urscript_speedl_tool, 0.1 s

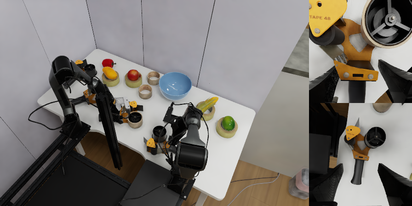R 96 993 608, -29 95 12, 38 0 93, 80. L -193 1108 810, 23 97 7, 29 0 -96, 86. Camera 1144, 0 77 63, 100 -1 0

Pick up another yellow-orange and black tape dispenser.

speedl(in_tool([0.000, 0.000, 0.000, 0.00, 0.00, 0.00]), a=5) # right
rq_move(44) # right
speedl(in_tool([0.000, 0.000, 0.000, -0.03, 0.01, 0.05]), a=5) # left
rq_move(48) # left
